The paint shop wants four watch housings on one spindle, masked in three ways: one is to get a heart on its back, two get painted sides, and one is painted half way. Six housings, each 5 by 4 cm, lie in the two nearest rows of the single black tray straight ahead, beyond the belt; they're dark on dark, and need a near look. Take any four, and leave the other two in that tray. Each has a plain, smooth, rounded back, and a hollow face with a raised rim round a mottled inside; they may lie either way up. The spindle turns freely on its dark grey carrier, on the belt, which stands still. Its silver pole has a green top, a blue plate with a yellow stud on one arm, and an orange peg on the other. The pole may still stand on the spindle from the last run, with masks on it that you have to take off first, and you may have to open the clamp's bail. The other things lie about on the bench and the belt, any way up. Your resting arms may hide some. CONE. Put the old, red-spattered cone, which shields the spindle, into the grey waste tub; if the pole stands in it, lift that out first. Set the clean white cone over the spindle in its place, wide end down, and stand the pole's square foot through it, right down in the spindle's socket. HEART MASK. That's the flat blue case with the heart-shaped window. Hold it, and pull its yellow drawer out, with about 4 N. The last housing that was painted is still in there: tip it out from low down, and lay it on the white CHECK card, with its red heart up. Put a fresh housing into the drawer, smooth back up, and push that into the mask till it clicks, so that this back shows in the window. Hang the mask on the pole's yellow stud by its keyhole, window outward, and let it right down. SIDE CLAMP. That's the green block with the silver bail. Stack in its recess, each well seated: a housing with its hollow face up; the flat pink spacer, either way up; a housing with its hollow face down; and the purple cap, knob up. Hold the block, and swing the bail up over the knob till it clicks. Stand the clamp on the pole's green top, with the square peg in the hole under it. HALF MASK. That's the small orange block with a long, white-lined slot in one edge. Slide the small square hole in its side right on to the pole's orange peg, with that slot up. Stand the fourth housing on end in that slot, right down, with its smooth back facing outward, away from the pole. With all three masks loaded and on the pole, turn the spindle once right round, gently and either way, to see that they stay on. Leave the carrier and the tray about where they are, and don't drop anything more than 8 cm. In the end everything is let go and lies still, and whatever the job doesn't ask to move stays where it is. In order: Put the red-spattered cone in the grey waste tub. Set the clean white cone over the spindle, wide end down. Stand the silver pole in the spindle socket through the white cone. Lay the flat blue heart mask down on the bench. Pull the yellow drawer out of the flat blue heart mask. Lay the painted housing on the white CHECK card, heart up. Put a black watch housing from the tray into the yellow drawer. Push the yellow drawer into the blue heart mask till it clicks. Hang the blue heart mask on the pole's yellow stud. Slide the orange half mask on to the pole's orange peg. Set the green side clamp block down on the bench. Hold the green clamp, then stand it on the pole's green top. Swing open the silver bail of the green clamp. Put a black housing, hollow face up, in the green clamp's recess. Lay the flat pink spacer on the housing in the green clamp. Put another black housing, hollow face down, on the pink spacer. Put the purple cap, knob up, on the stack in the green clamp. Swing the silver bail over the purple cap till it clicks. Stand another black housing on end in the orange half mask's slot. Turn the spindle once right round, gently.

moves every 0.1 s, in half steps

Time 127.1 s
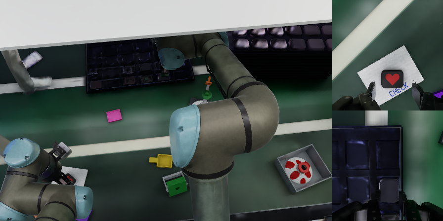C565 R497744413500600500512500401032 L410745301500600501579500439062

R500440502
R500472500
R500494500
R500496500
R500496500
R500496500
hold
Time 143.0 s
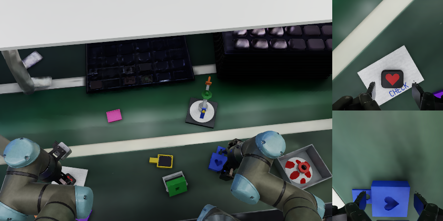C565 R551754318476597508468500405078 L410745301500600501579500439063

R498506500
R498506500
R498506500
R498506500
R498506500
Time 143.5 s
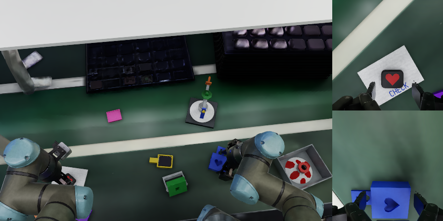C565 R551756318476597508468500405078 L410745301500600501579500439063

R498506500
R498506500
R498504500
hold
hold
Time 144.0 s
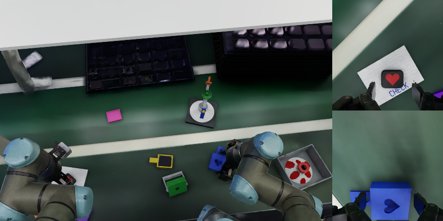C565 R550756318476597508468500405078 L410745301500600501579500439063

hold
hold
R500500500500500500476
R500502500500500500476
R500502500500500500476
R500502500500500500491
